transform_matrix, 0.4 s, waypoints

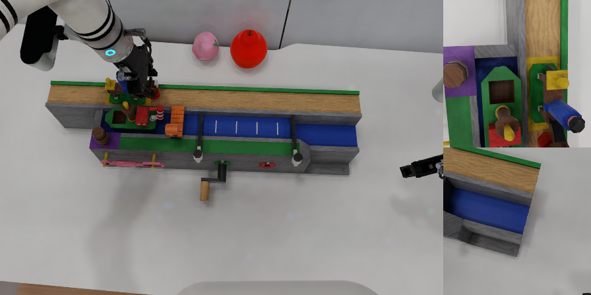R 342 -275 170, 20 7 -98, 34 -94 0, 39. L 481 196 163, 15 -17 -97, 99 2 15, 35. Camera 112 40 771, 38 2 -93, 6 -100 0
right matrix: 0.920 0.336 0.200 0.342 0.328 -0.942 0.072 -0.275 0.213 -0.001 -0.977 0.170; gripper: 0.039
left matrix: 0.002 0.989 0.150 0.481 0.984 0.025 -0.174 0.196 -0.176 0.148 -0.973 0.163; gripper: 0.035

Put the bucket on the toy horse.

right matrix: 0.920 0.336 0.201 0.342 0.328 -0.942 0.072 -0.275 0.214 0.000 -0.977 0.170; gripper: 0.040
left matrix: 0.001 0.989 0.148 0.474 0.985 0.025 -0.173 0.205 -0.175 0.146 -0.974 0.200; gripper: 0.036
